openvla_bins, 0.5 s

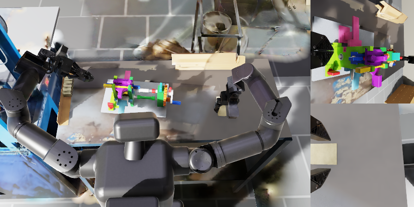R 361 39 1438, 0 47 89, -100 -5 3, 54. L -329 -128 1376, 82 36 45, -9 85 -52, 0. Camera 1276, 0 -52 -85

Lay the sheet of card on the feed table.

128 133 136 128 128 128 133 128 128 128 128 128 128 0
